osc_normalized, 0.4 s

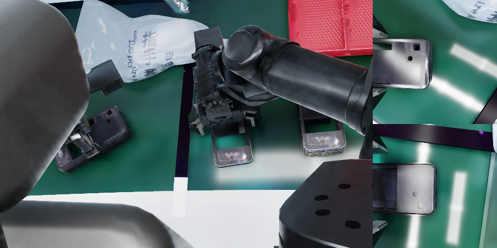R 344 -60 12, -1 0 -100, 18 -98 0, 94. L 310 217 43, 0 0 -100, -85 -52 0, 73. Camera 4 -192 879, 36 23 -91, 8 -97 -21

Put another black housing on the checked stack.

[0.001, -0.006, -0.001, 0.000, -0.011, 0.002, -0.50, 0.007, 0.002, -0.002, -0.001, 0.002, -0.016, -0.77]
